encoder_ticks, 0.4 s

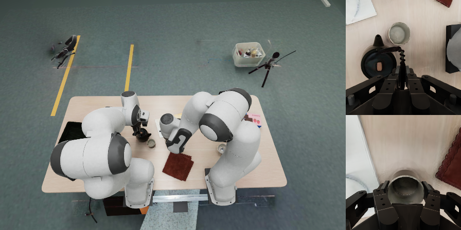R joints 29 13 18 -155 -18 167 109, 251 59 30, 0 0 -100, -100 0 0, 54. L joints -7 -20 8 -167 3 130 48, 262 248 131, -29 0 -96, -95 9 28, 8. Camera -175 28 1186, 48 0 -88, -3 -100 -2
2373,2201,2253,284,1840,3951,3288,54,1970,1825,2134,153,2081,3529,2594,8

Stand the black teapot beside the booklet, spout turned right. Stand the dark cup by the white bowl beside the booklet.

2375,2203,2246,281,1835,3956,3288,76,1968,1828,2134,156,2079,3524,2593,28
